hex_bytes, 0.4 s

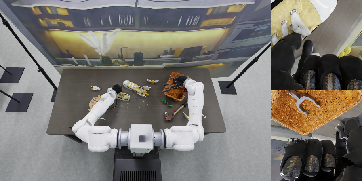R 353 1123 649, -56 82 -11, -8 -18 -98, 8, tips 15 -149 196, 10 -158 188, 2 -128 109, 15 -127 98, 24 -125 89. L -163 1299 680, -7 99 15, 33 -12 94, 10, tips -6 151 185, -1 160 180, -18 123 105, -6 123 92, 0 126 80. Camera 1347, 1 88 47, 100 -2 0

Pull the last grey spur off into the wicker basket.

9AD7246A57B38F07D9FFF800800800800800800800800800800800800800800800800800800800800800E36800800800800800800800800800800800800800800800
